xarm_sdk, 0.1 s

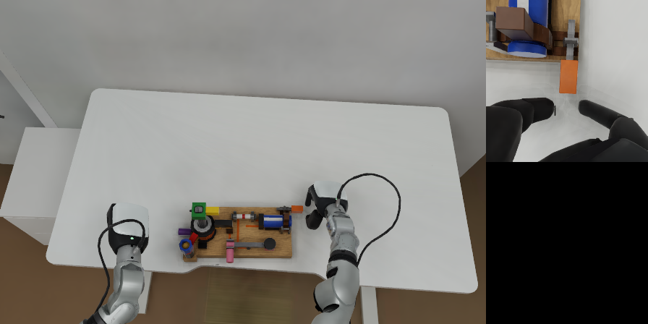R 431 -220 38, 1 27 -96, 100 3 2, 26, tips -11 92 190, -11 133 194, -17 98 120, -37 101 116, -58 103 121. L 336 250 168, 33 37 -87, 94 -18 29, 20, tips -6 86 196, -5 122 200, 5 92 124, 26 97 121, 46 101 126. Camera -3 -30 1193, 45 0 -89, 0 -100 0
right.set_servo_cartesian([431.0, -219.8, 37.6, 178.7, -15.6, 91.9])
right.set_gripper_position(225)
right.move_thumb(-11.1, 91.6, 190.3)
right.move_index(-11.3, 132.9, 193.9)
right.move_middle(-16.9, 97.9, 120.2)
right.move_ring(-37.5, 100.9, 116.2)
right.move_little(-57.9, 102.8, 120.6)
left.set_servo_cartesian([335.8, 250.0, 167.5, 161.6, -23.7, 87.1])
left.set_gripper_position(168)
left.move_thumb(-5.8, 86.3, 196.0)
left.move_index(-5.1, 121.6, 200.1)
left.move_middle(5.2, 91.9, 124.5)
left.move_ring(25.5, 97.3, 121.3)
left.move_little(45.6, 100.6, 125.9)

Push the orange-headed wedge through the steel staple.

right.set_servo_cartesian([431.0, -219.6, 38.8, 178.6, -15.6, 91.9])
right.set_gripper_position(277)
right.move_thumb(-11.2, 92.4, 189.9)
right.move_index(-11.1, 132.0, 193.5)
left.set_servo_cartesian([335.8, 249.8, 167.5, 161.6, -23.7, 87.1])
left.set_gripper_position(220)
left.move_thumb(-5.8, 86.6, 195.9)
left.move_index(-5.1, 121.3, 199.9)
